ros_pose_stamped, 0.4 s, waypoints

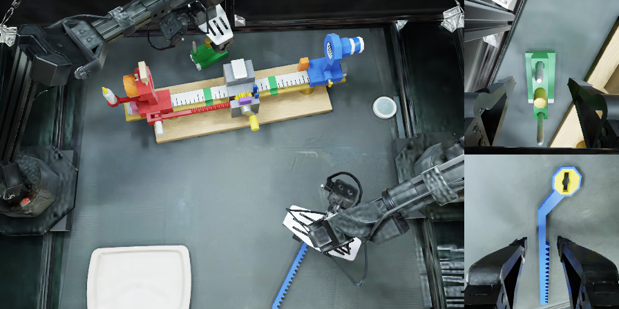R -131 -156 33, -1 1 -100, -51 -86 0, 33. L 352 41 68, 1 -1 -100, -88 -47 0, 62. Camera -171 13 885, 27 -1 -96, -3 -100 0
right_pose: {position: {x: -0.1315, y: -0.1565, z: 0.0331}, orientation: {x: -0.964, y: 0.266, z: 0.004, w: 0.003}}
right_gripper: {position: 0.0331}
left_pose: {position: {x: 0.3524, y: 0.0410, z: 0.0681}, orientation: {x: 0.858, y: -0.513, z: 0.008, w: 0.002}}
left_gripper: {position: 0.0624}

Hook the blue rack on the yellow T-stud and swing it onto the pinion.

right_pose: {position: {x: -0.1306, y: -0.1583, z: 0.0184}, orientation: {x: -0.964, y: 0.266, z: 0.001, w: 0.001}}
right_gripper: {position: 0.0323}
left_pose: {position: {x: 0.3529, y: 0.0406, z: 0.0688}, orientation: {x: 0.855, y: -0.518, z: 0.009, w: 0.002}}
left_gripper: {position: 0.0629}
